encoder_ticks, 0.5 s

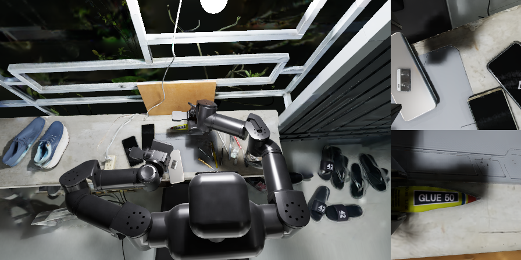R joints -68 -4 95 -63 -32 49 42, 488 58 18, 1 26 -97, 100 -2 0, 43. L joints -62 65 -100 -152 157 -70 77, 261 201 111, 0 1 -100, 94 -34 0, 89. Camera 68 53 1216, 32 -2 -95, -7 -100 0
1278,1997,3128,1332,1687,2601,2528,43,1343,2783,915,321,3829,1255,2924,89

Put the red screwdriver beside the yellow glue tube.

1247,1972,3116,1269,1670,2644,2532,41,1343,2783,915,321,3829,1255,2924,90
